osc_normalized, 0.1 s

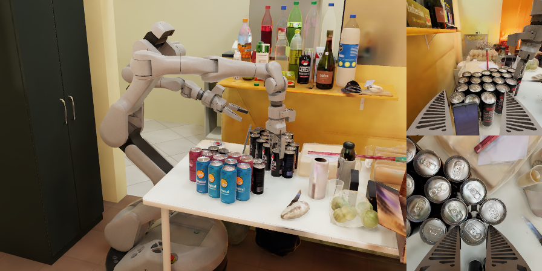R 575 50 120, 5 6 -100, 73 -68 0, 59. L 348 268 218, 93 2 -36, 1 -100 -2, 119. Base. Camera 859 -1687 837, -33 88 -34, 94 35 0

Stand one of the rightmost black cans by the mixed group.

[0.002, -0.004, 0.008, 0.000, 0.000, 0.000, 0.11, 0.000, 0.000, 0.000, 0.000, 0.000, 0.000, -0.98, 0.000, 0.000, 0.000]
